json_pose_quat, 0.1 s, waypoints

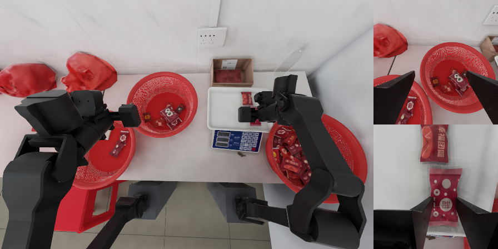R 381 -286 111, 24 -1 -97, -1 -100 1, 34. L 350 232 297, 77 1 -64, 2 -100 1, 86. Camera 183 -12 660, 28 5 -96, 2 -100 -5
{"right": {"position": [0.381, -0.286, 0.111], "rotation": [0.005, 0.993, -0.006, 0.121], "gripper": 0.034}, "left": {"position": [0.350, 0.232, 0.297], "rotation": [0.002, 0.905, 0.014, 0.424], "gripper": 0.086}}

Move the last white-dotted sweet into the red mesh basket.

{"right": {"position": [0.377, -0.284, 0.130], "rotation": [-0.004, 0.990, 0.024, 0.139], "gripper": 0.027}}
